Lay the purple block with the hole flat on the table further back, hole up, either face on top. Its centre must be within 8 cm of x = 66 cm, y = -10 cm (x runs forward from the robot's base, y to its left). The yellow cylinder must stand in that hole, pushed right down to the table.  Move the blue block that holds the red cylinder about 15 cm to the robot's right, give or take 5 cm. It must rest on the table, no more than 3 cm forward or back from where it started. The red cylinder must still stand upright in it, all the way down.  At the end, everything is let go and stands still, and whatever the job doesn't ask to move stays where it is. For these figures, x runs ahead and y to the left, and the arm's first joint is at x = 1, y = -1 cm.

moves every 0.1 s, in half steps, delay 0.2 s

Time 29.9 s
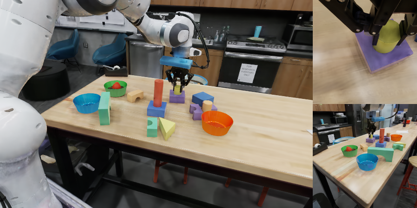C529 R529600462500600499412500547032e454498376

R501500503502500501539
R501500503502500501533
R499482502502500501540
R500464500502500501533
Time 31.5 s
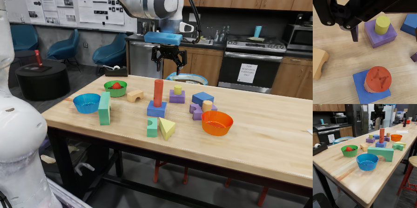C529 R512572441501600500412501547088e438477352

R460520457
R474518473
R481510482
R484502486
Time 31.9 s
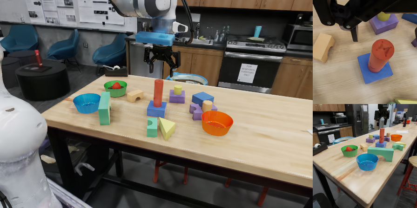C529 R506572433500600499412500547088e433474344

R485500488
R487498489
R491498490
R495498492
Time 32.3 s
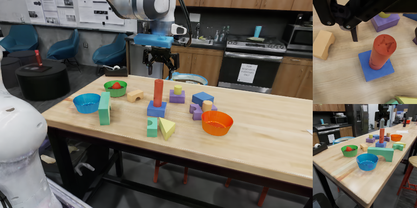C529 R505573432499600499412500547088e433474343

R500498496
hold
R504502501
R503502503
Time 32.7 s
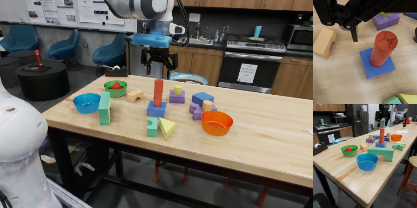C529 R503573431500600500412500547088e432473341

R503502503
R503502503
R503502503
R503502503
R503502503
R503502503
R503514503
R504524501
R504536501
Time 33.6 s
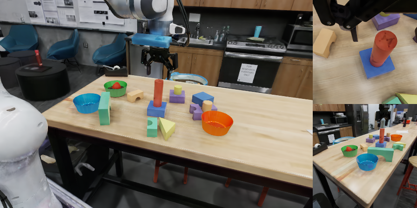C529 R504573431500600500412500547088e432473341

R503546499
R499546497
R499540497
R497524497
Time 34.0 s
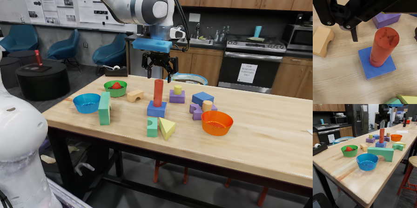C529 R504578432500600499412500547088e433474343

R497512497
R496502499
hold
hold
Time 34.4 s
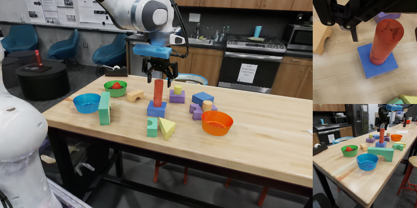C529 R504582431500600499412500547088e434474344

R497500497
R497500497
R497500497
R497498497
R496498499
R498496499
R498496499
R498496499
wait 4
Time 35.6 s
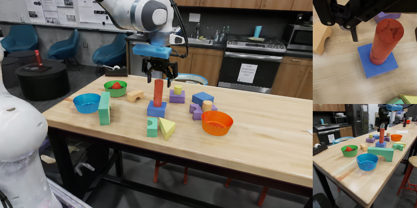C529 R504582431500600499412500547088e434474344

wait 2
R500502500502500501460
R500502500502500501460
R500502500500500500460
R500500500500500500460
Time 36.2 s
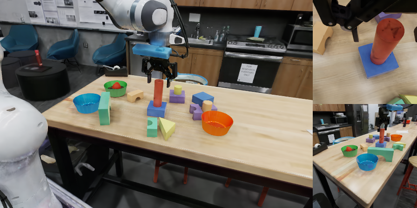C529 R504582431500600500411500547081e434474344

R500500500500500500460
R500500500500500500460
R500500500500500500460
R500500500500500500462
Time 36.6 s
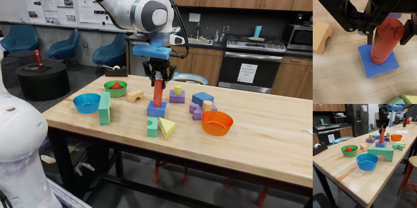C529 R504582431499600500411500547042e434474344

R500500500500500500468
R500500500500500500468
R500500500500500500468
hold
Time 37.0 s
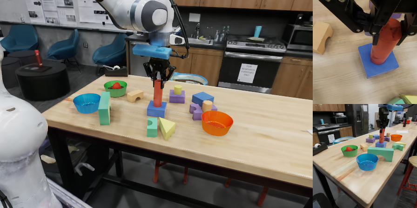C529 R504582431499600500411500547031e434474344

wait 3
R514498490
R529494481
R550494463
R570494449
R581494443
R586496442
R583496448
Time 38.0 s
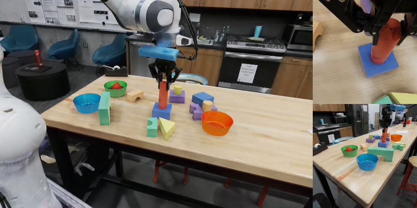C529 R511582425500600500411500547031e435474343

R581500454
R568504466
R557506479
R538508495
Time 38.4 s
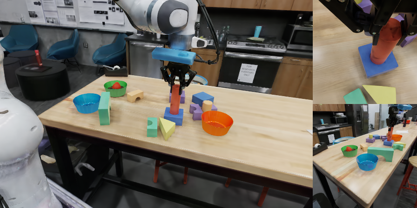C529 R522581415500600501412499547031e436474341

R526506505
R517504511
R515502512
R513502511
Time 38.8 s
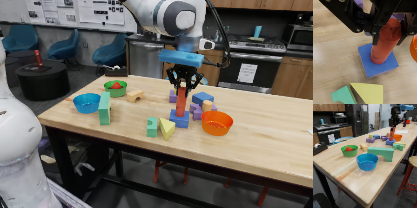C529 R526581412500600501412499547031e438475342

R512502509
R507502505
hold
hold
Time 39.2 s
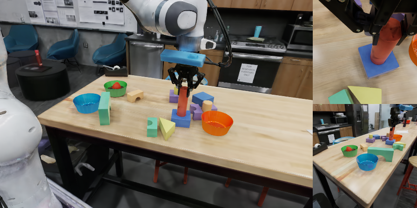C529 R528582413500600501412500547031e439475343

R494498498
R494498498
R494500498
R494500498
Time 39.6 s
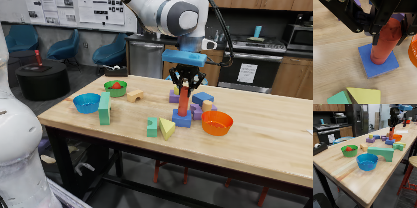C529 R529582414500600500412500547031e440476344

R496500499
hold
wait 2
R498498499500500500522
R498498499500500500522
